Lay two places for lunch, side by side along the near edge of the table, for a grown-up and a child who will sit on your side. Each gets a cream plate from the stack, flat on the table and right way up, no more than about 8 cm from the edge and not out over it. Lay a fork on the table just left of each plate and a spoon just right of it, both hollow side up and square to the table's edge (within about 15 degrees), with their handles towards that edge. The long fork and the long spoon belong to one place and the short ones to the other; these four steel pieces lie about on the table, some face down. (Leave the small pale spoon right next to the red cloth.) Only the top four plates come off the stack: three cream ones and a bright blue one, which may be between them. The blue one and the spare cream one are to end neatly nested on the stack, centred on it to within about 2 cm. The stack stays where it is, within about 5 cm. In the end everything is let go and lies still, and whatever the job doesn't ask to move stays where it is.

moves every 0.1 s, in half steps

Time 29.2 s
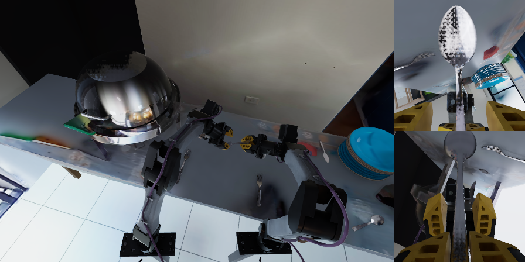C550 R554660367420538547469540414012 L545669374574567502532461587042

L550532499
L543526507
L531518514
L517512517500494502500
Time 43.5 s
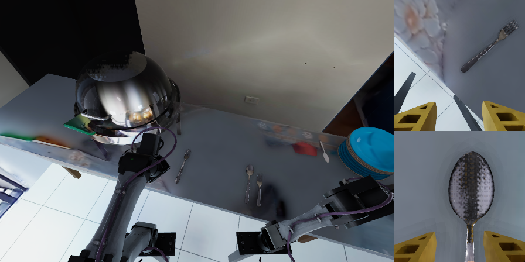C550 R663706316503595531596505474036 L467665335505591541578471555035

R503432514505498492500
R505432514505498490500
R509432515505498490500
R509438513505498488500
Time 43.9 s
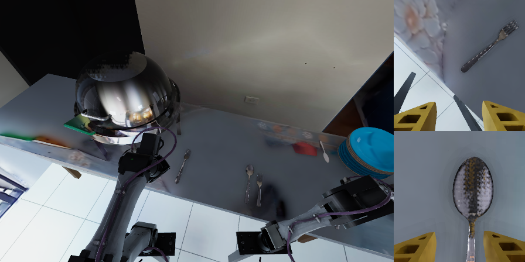C550 R663702317505595532597504475036 L467665335505591541578471555035

R507456510505500492500
R498480504
R498498502
hold
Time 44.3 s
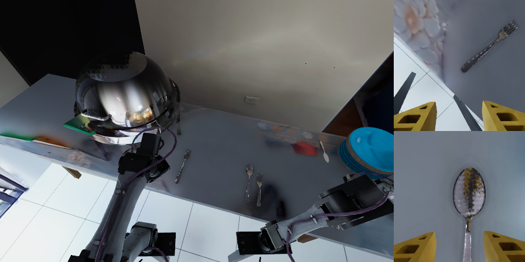C550 R663697318507594533597502475036 L467665335505591541578471555035

hold
hold
R502502500
R504502500
hold
R504502500
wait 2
R516500507506518502500
R531494516512534503500
R560486530524564506507
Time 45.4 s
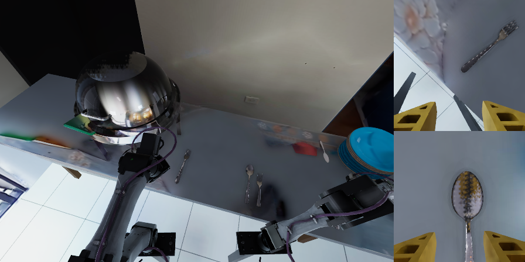C550 R665696319509593536594504466038 L467665335505591541578471555035

R585482543537590510507
R603484550549606517516
R612486553558612522513
R616482557564612526518
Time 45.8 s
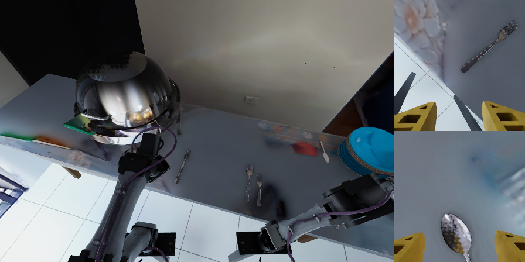C550 R677692326521586547566523429058 L467665335505591541578471555035

R620476559570610530512
R624470560576606533518
R626468560581602537513
R626468560587594541514
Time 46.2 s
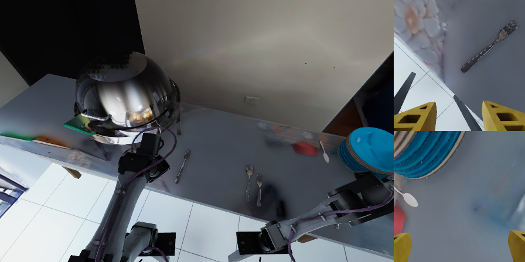C550 R692689334534573559517557420080 L467665335505591541578471555035

R626466558589590544508
R609468551581572539500
R595470540568558534500
R564478526545536519500
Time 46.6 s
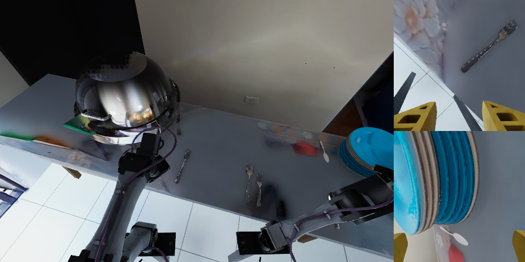C550 R705685341543559568476580445086 L467665335505591541578471555035

R543486515528522506500
R528494506514512499500
R524500502508506494500
R522504501503504492500
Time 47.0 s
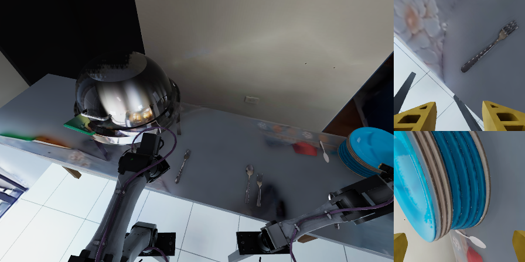C550 R707684343544556570468583454086 L467665335505591541578471555035

R522504501503502490500
R518506501501502492500
R514506499499502492500
R510502499
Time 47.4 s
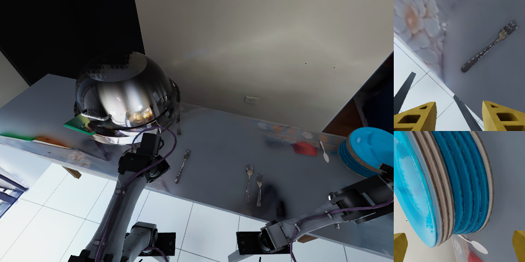C550 R709684343546554570470584455086 L467665335505591541578471555035

R506500498
R502502496
R500506496
R498508496
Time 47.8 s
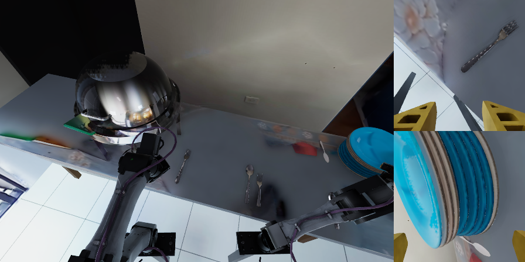C550 R710683343547553571472585456086 L467665335505591541578471555035

R498508496
R498508496
R498508496
R498506498
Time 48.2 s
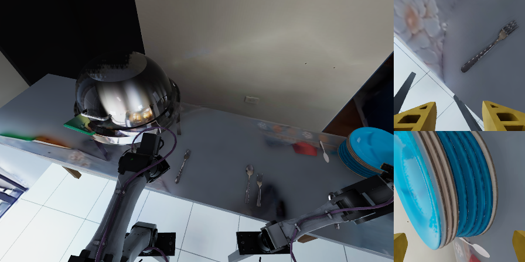C550 R710684343548553570472585455086 L467665335505591541578471555035

R496506498
R496506498
R496506498
R496502500
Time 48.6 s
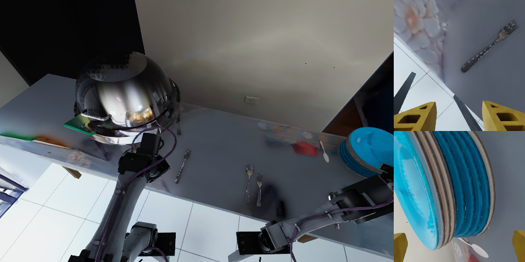C550 R710684343548553570471585455086 L467665335505591541578471555035

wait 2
R505500512496498502500
R511500521490498503500
R524502537482500505500
R531498554476500508500
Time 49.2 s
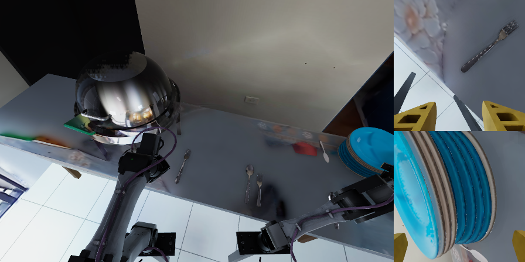C550 R713684345548557567471582451086 L467665335505591541578471555035

R523512551478500507500
R510534535483500509500
R501564514487502511500
R508576507491502509500
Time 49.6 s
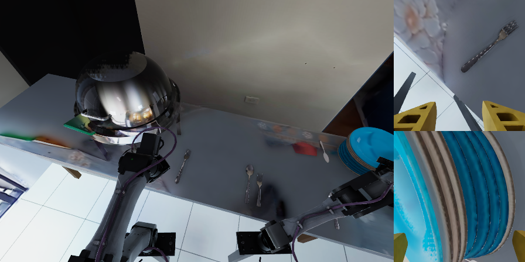C550 R716690352546562563469578445086 L467665335505591541578471555035

R510560507494502504500
R512538507
R500534494
R489538483
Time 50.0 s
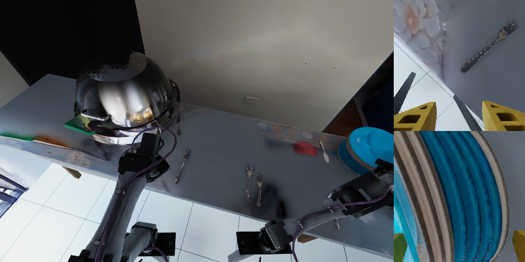C550 R717692352548561564472579446086 L467665335505591541578471555035

R478536467496502506500
R463532458495502510500
R457524449493502514500
R454516443493502516500
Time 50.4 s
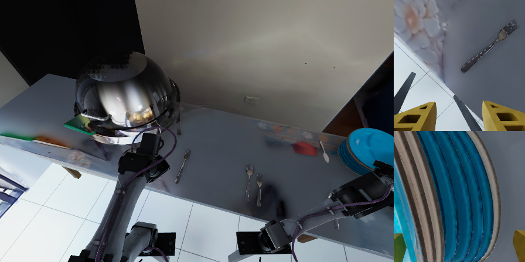C550 R715693350549558565475581446087 L467665335505591541578471555035

R463500450505500510500
R467484458516500501500
R474458466535498488476
R480430473553498477476
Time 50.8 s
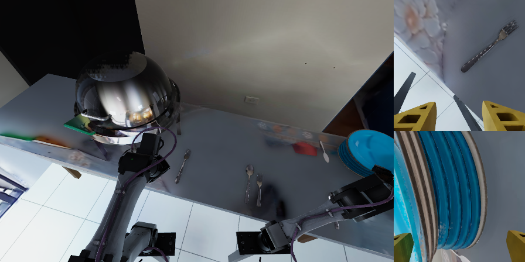C550 R710691345551550570479586454070 L467665335505591541578471555035

R487426479553496477461
R493424486549496477472
R499432492535496484486
R502432498525496484500
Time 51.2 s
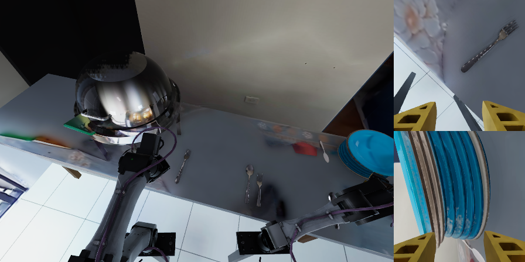C550 R708689342554535577483594470037 L467665335505591541578471555035

R506428506519496483500
R502440504513496487500
R500448502511496491500
R500452502509496491500
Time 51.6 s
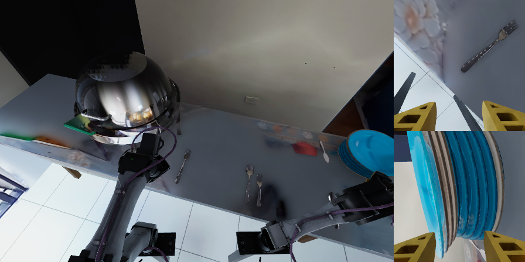C550 R709686343554530578486595473037 L467665335505591541578471555035

R500454500507496492500
R502460498505498492500
R502466498504500494500
R502476498
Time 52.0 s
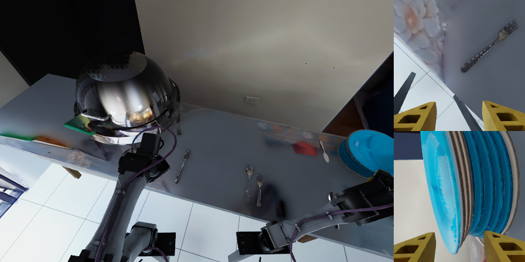C550 R709682343554526580489597476037 L467665335505591541578471555035

R500490500
hold
R500508500
R500508500
R500508500
R500508500
R500508500
R500508500
R500506500
R500506500
R500506500
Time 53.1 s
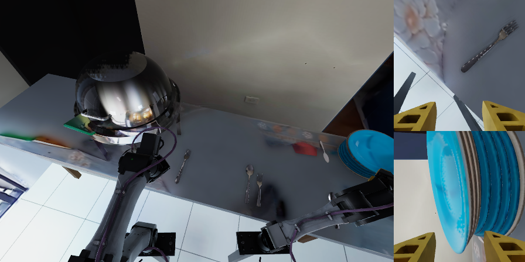C550 R709680343555525580490597477037 L467665335505591541578471555035

R502512502488500507516
R504516504479502513516
R507524510460504527524
R513520515444504532517
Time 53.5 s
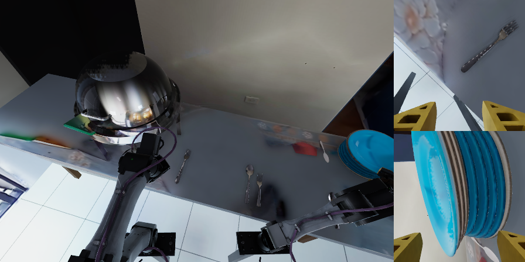C550 R711682343554536576483593468064 L467665335505591541578471555035

R509526517440504534525
R495552518440502538517
R485606509454502537510
R484648501466502536500
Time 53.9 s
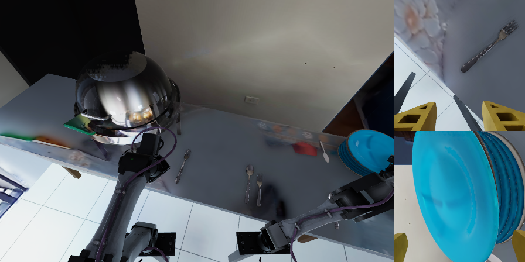C550 R714676347552552567478585451086 L467665335505591541578471555035

R486662497476502530500
R494642504481500521500
R490602503487500513500
R486576499491498509500
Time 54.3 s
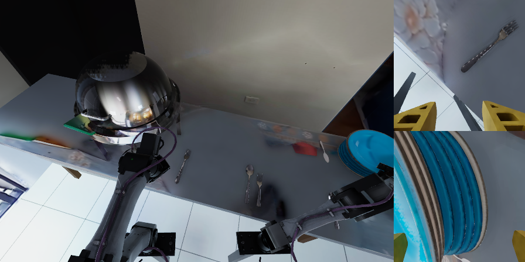C550 R713691345548561563469579447086 L467665335505591541578471555035

R479556487492498506500
R477540477494498502500
R466532468492498506500
R459524460491498511500
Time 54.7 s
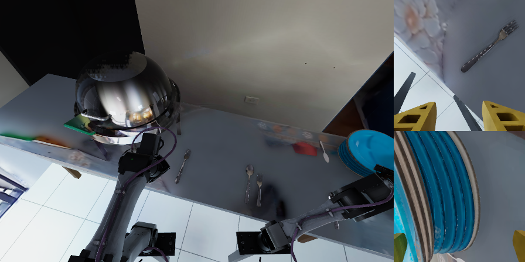C550 R711692344549559564472580447087 L467665335505591541578471555035

R464510462502498504500
R470496466516496497500
R474470474535494484477
R483444481550494471477
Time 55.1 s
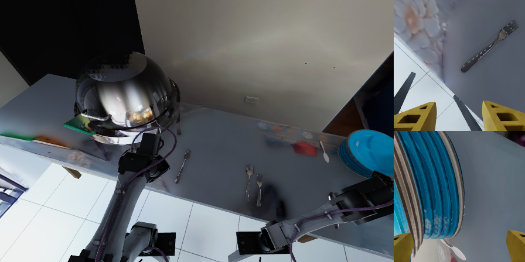C550 R705694338550554568473584453070 L467665335505591541578471555035

R492422495554494465461
R504396508551492459472
R511398515538492464486
R509414513524492470500
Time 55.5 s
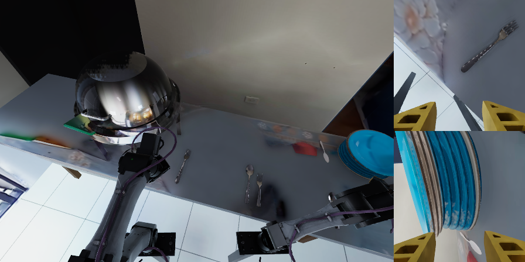C550 R705688337554534577483594471037 L467665335505591541578471555035

R504438508515494481500
R502458504509496487500
R500470502505496492500
R500476500506496494500
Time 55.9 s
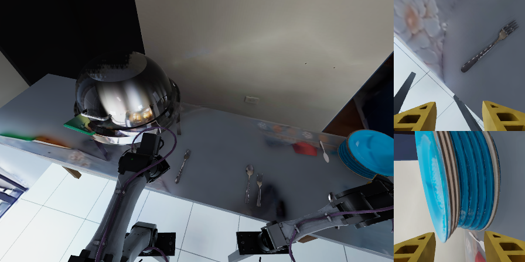C550 R705684338555528579488596474037 L467665335505591541578471555035

R500480500504498496500
R500486500
R500492500
hold
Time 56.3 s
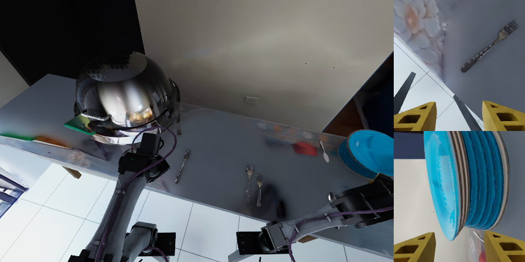C550 R706681338555526580490596476037 L467665335505591541578471555035

hold
R500504500
R500504500
R500504500
R500504500
R500504500
R500504500
R500504500
R500504500
R506504508500500500500
R513504517502500498500
R524506533504500498500
R537508548506500496500
R541512549504500496500
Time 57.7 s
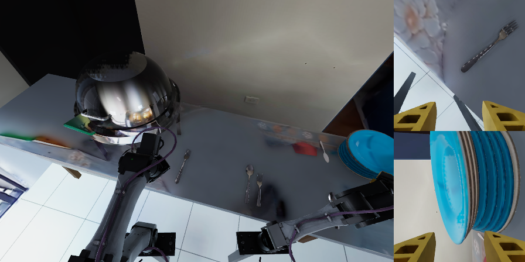C550 R708679340555523581492597478037 L467665335505591541578471555035

R535528548
R524534535
R524534525
R521530519
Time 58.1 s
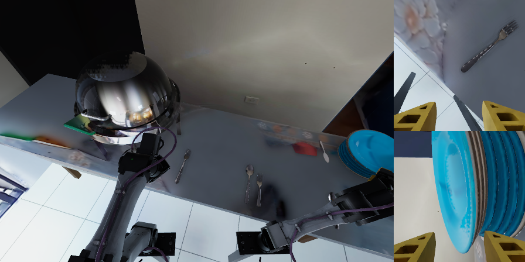C550 R710679344554522581493597479037 L467665335505591541578471555035

R519530517
R515530517
R513532517
R513532517
